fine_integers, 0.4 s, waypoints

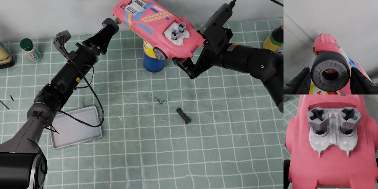R 438 -105 249, 55 53 -65, 69 -72 0, 93. L 511 100 235, 73 -68 6, -38 -34 86, 43. Camera 91 49 953, 32 -3 -95, -10 -100 0
43834,-10515,24919,-24120,-9664,-11074,9257,51138,9978,23493,15943,2399,10716,4297

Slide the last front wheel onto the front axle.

43829,-10505,24925,-24120,-9651,-11071,8182,51842,9653,22775,16209,2525,10566,3256
